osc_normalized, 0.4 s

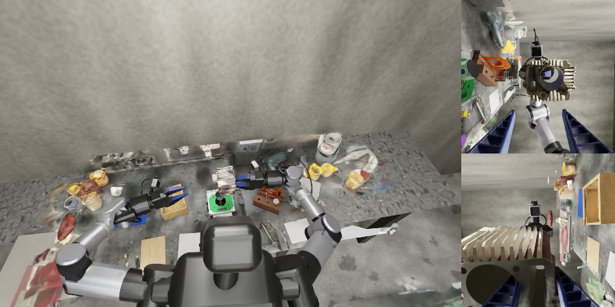R 429 -40 263, 5 100 0, 0 0 -100, 39. L 390 176 276, 36 -93 0, 0 0 100, 56. Camera -106 -21 1155, 62 -2 -78, -5 -100 -1

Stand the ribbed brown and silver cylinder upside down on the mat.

[0.000, 0.000, 0.000, 0.000, 0.000, 0.000, 0.99, 0.141, -0.495, 0.320, 0.012, 0.028, -0.109, -0.08]
